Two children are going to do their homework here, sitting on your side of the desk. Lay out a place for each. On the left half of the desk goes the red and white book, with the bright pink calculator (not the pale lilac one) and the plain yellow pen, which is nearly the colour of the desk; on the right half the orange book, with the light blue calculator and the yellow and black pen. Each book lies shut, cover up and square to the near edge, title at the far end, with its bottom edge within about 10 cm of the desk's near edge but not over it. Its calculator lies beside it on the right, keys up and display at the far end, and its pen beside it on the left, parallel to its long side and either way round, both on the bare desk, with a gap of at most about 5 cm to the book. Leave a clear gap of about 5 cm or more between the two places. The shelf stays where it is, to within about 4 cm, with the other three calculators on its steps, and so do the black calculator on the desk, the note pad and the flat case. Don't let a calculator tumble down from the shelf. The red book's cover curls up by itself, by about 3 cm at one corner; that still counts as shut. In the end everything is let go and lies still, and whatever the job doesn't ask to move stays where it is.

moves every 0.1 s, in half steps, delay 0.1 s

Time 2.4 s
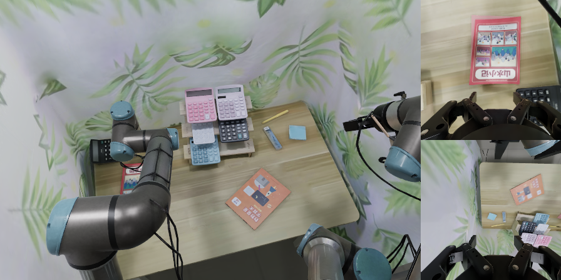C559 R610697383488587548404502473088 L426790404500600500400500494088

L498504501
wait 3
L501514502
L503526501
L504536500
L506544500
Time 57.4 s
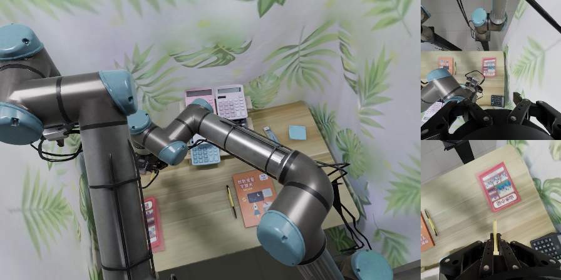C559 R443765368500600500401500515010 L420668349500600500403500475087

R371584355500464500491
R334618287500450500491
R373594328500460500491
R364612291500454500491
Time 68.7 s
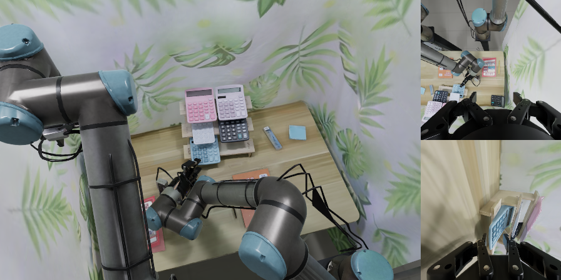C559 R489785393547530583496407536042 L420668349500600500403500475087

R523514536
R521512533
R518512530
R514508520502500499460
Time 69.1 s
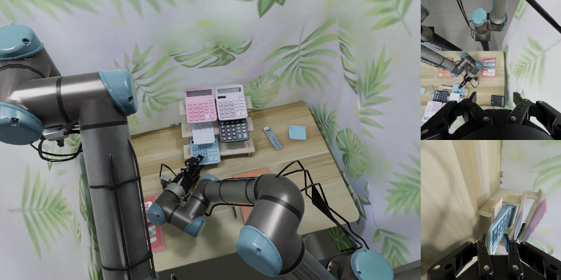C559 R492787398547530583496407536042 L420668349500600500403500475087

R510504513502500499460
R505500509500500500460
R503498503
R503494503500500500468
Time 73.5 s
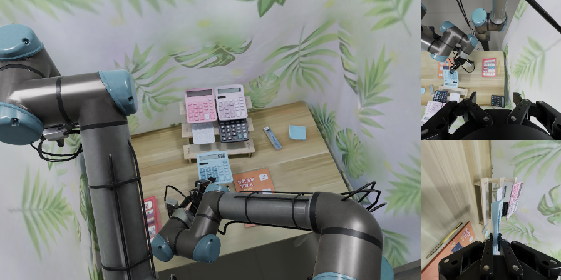C559 R503756362547534582494409541012 L420668349500600500403500475087

R582522546484508498490
R604528554478508498490
R626534559476508499490
R643538560471506498490
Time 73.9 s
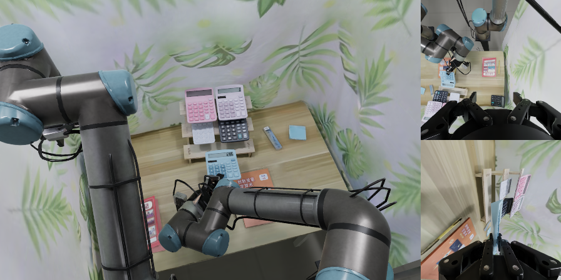C559 R513759367550539578494412548012 L420668349500600500403500475087

R658540559470504499490
R669540555470502499490
R677538547470500501490
R680534540473496502490
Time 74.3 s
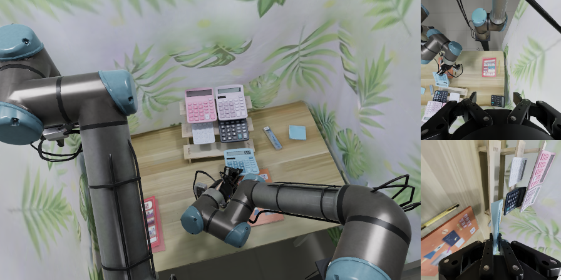C559 R533764374551548571495419559012 L420668349500600500403500475087

R681530529475494501490
R679524519479490502490
R672518506483488500490
R662512497487486499490
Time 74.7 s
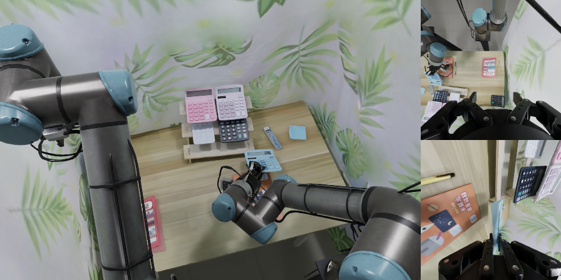C559 R554768378549556567493426567012 L420668349500600500403500475087

R650506489489484498490
R635502484493484498490
R619498480495486498490
R601496478499488496490
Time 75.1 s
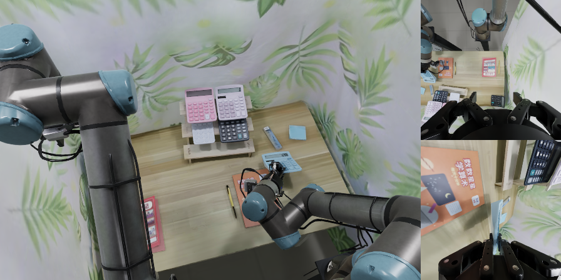C559 R572768377545558567489429569012 L420668349500600500403500475087

R580494480499490496490
R558496484501492497490
R536496488
R521498494
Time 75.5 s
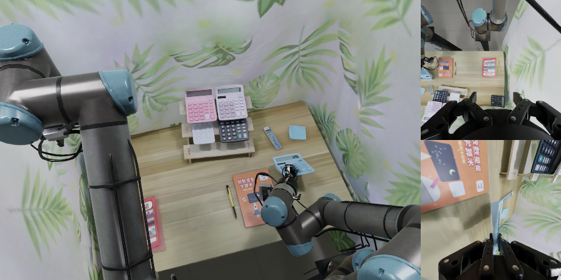C559 R581768374543558569485429569012 L420668349500600500403500475087

R509498496
R504500499
R502500499
hold
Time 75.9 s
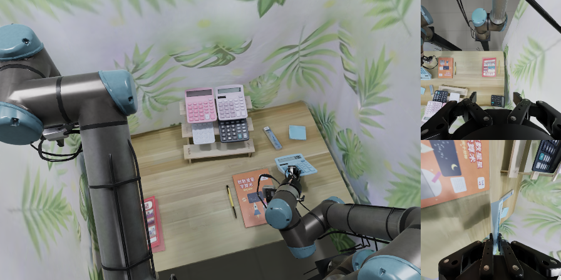C559 R582768374543558570484429569012 L420668349500600500403500475087

hold
R501512502
R501524502
R501536502
R501542502
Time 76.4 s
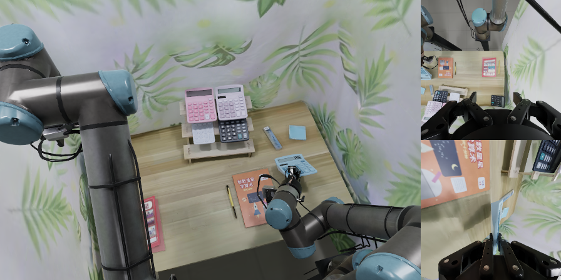C559 R582769374543558570484429568012 L420668349500600500403500475087

R500546500
R500548500
R500550500
R500544500
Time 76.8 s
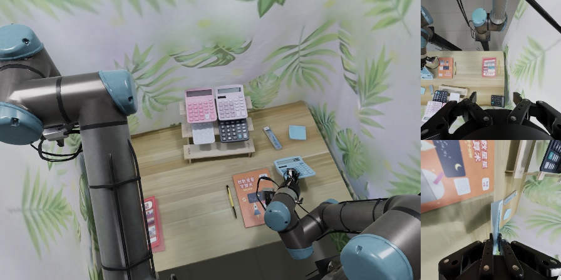C559 R582775374543558570484429568012 L420668349500600500403500475087

R500538500
R500532500
R503530492500500500526
R504532483500500500526
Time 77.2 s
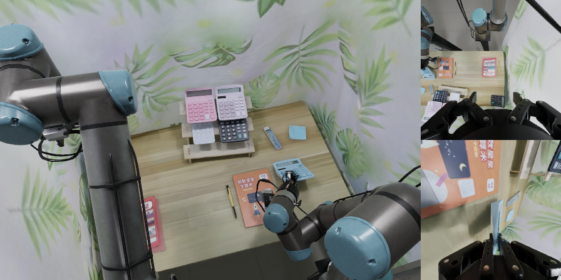C559 R582780374543558570484429569012 L420668349500600500403500475087

R506534476500500500526
R506534472500500500526
R507536469499500498521
R507532469499500498505
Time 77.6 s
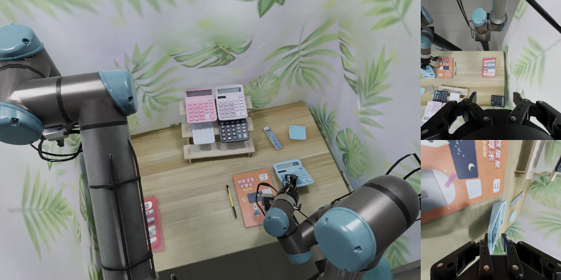C559 R583783371543558570484429569038 L420668349500600500403500475087

R507534469
R507534469
R507534469
R509536467
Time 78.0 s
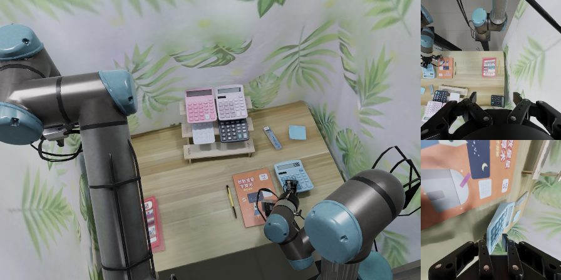C559 R584787367543558570484429569038 L420668349500600500403500475087

R509536467
R507534469
R509524467
R509516462
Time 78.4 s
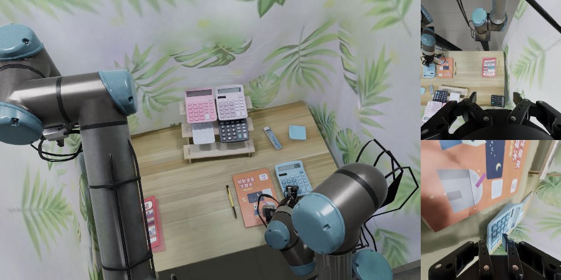C559 R585791364543558570484429569038 L420668349500600500403500475087

R509508462
R510474460
R510442460
R483410485
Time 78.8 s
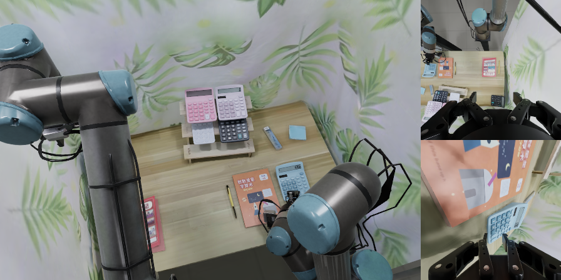C559 R586791359543558570484429569038 L420668349500600500403500475087

R459388510
R459408516
R466432517
R480458510
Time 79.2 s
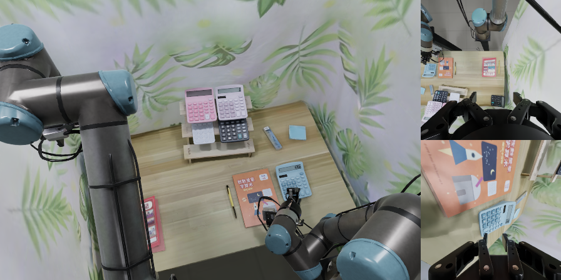C559 R582780360543558569484429569038 L420668349500600500403500475087

R490478506
R495488504
R496494501
R498496501
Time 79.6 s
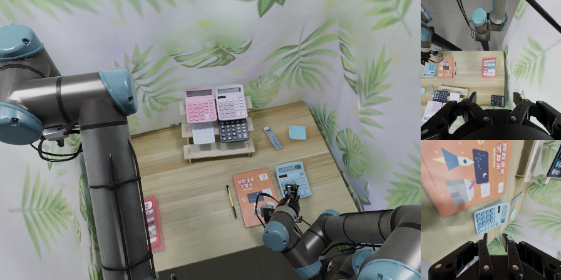C559 R581777360543558569484429569038 L420668349500600500403500475087

hold
hold
hold
hold
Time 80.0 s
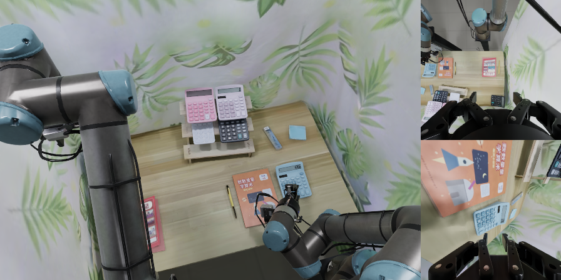C559 R581777360543558570484429569038 L420668349500600500403500475087

R487496511501500504500
R451488540505496509500
R399474582510488515500
R335458628516480524500
R276444670523470532500
R310452642521476526500
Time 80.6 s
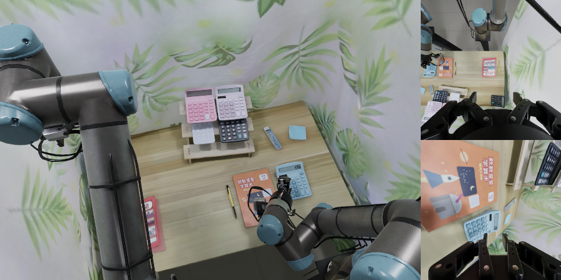C559 R567773371535557574485425564038 L420668349500600500403500475087

R277444661527470530500
R335458617519478523500
R298448638527472526500
R267440652533466530500
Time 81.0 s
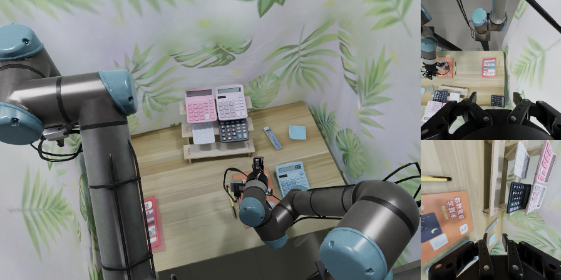C559 R543767389520552583488417555038 L420668349500600500403500475087

R308452624528472523500
R288446629534468526500
R289446620535468525500
R291446613538468526500
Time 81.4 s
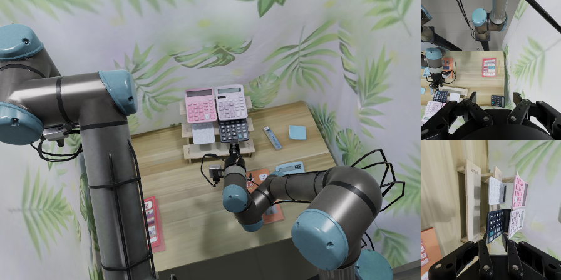C559 R517760405503542591491410542038 L420668349500600500403500475087

R310452597537470522500
R354464571529478519500
R404478546520484512500
R444488526511492506500
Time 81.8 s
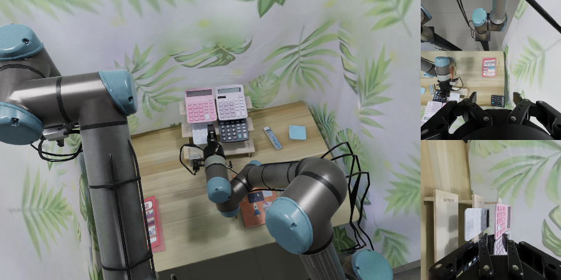C559 R496754416490529595496404528038 L420668349500600500403500475087

R471496513506496504500
R487500505
R494502502
hold
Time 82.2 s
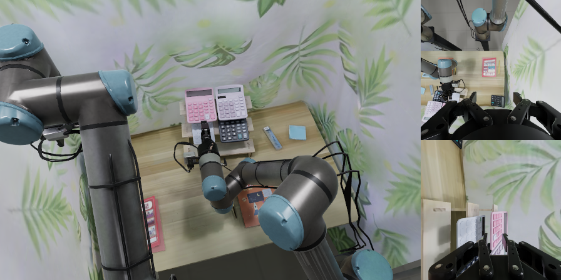C559 R493753418488526596497403526038 L420668349500600500403500475087

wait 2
R496504512
R494506524
R493506533
R494508541
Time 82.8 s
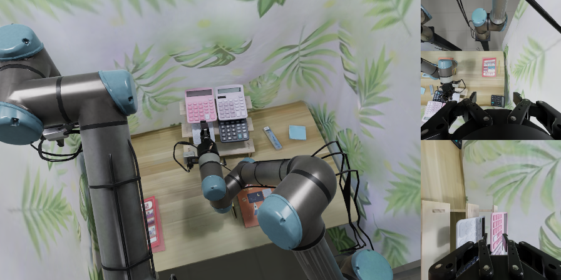C559 R492754419487526596497403526038 L420668349500600500403500475087

R496510545
R496512546
R495514547
R495514549
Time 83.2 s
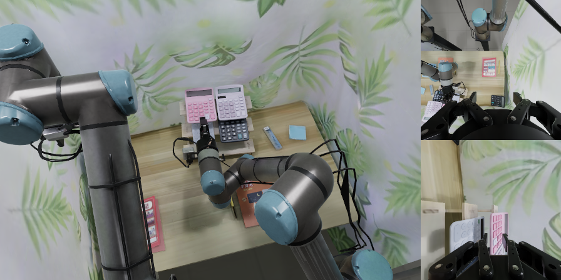C559 R491755424487526596497403526038 L420668349500600500403500475087

R495512543
R497510537
R498510533
R499506524499502498462
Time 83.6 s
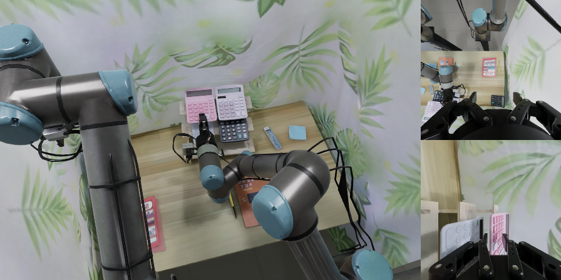C559 R491756429487526596497403526038 L420668349500600500403500475087

R500504517499502498462
R500500511499502498462
R502498506
R503494503500502500472
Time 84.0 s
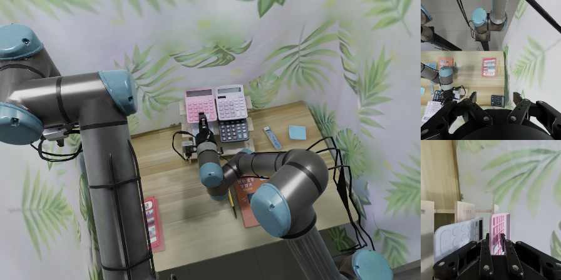C559 R490756431488526596497403526019 L420668349500600500403500475087

R503492501500500500481
R504466494513500501481
R504440488527500503481
R508410458527500503490
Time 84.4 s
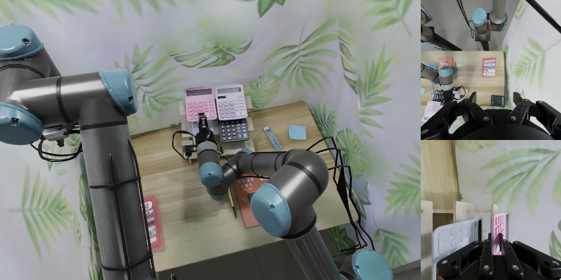C559 R491754431488523596497403523016 L420668349500600500403500475087

R510390432522500502484
R507396424513500501487
R503400424507500502488
R496404422489498498488
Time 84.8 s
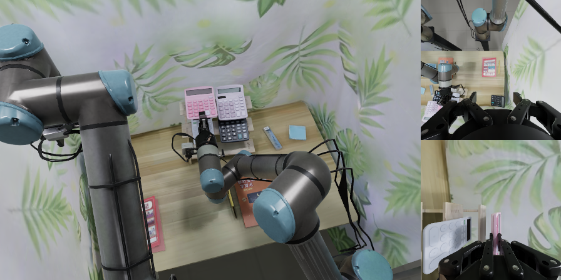C559 R491742424487515598498401515012 L420668349500600500403500475087

R489404416470496494488
R487400411453492490490
R485396405442492488490
R489420423453492490490
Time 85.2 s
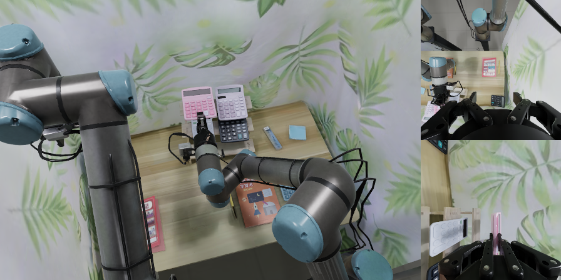C559 R489731414486528595495404527012 L420668349500600500403500475087

R495446444466496494490
R502468465481498496490
R504484481491500499490
R503490490
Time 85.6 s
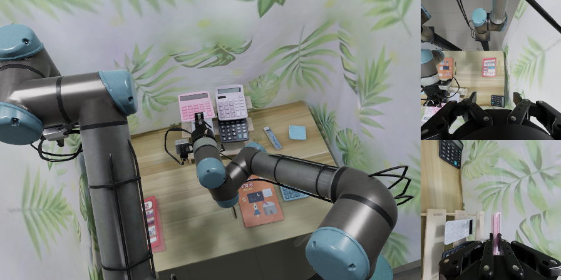C559 R488725408485541590492409540012 L420668349500600500403500475087

R502494495
R501496497
hold
hold
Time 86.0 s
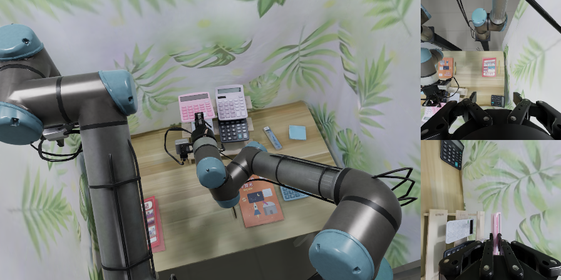C559 R488724407485541590492409541012 L420668349500600500403500475087

hold
R491512482496498500490
R463552437487496501490
R431608370475492501490
R404666295461490500490
R419650319467492498490
R420680271462492495490
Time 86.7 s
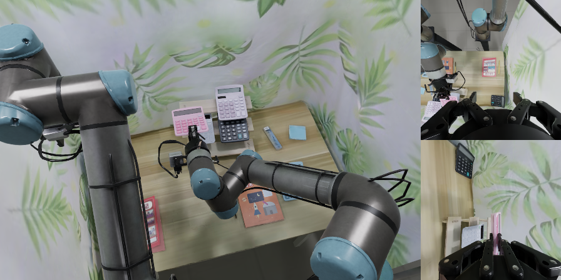C559 R479737391481551584491414550012 L420668349500600500403500475087

R447634325473494496490
R456658286469494493490
R473618337476496494490
R483636305475498490490
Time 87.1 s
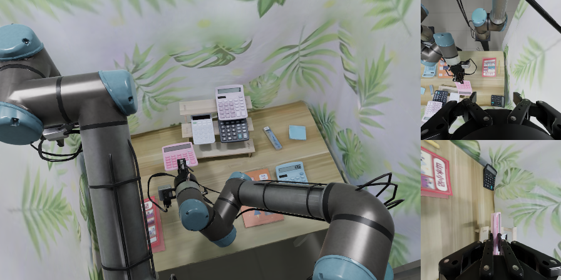C559 R472755367480562576488421561012 L420668349500600500403500475087

R495634305476498488490
R501618326480498488490
R507586373486500491490
R508554420491500493490
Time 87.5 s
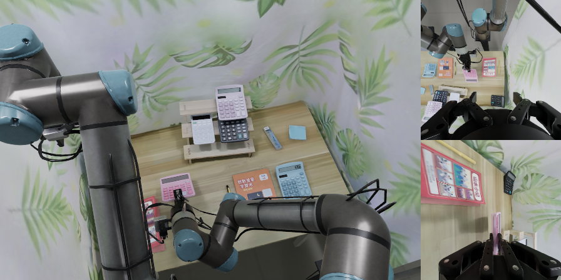C559 R471770345482570570484428568012 L420668349500600500403500475087

R505530457
R503516480
R503510490
R503506497
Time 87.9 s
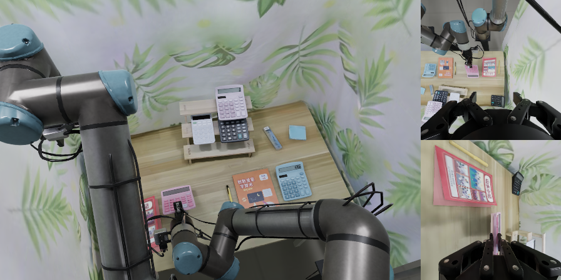C559 R472773341483571569484429569012 L420668349500600500403500475087

R502504499
R502504499
hold
hold
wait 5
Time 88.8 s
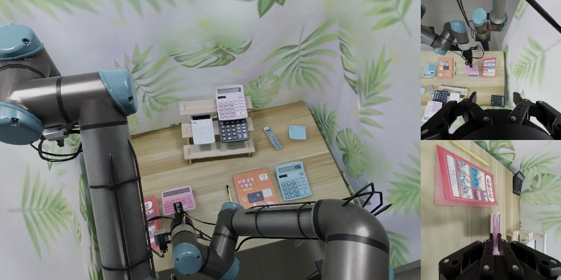C559 R472773341484571568483430569012 L420668349500600500403500475087

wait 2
R500510500
R500522500
R500534500
R500542500
R498536501
R498530501
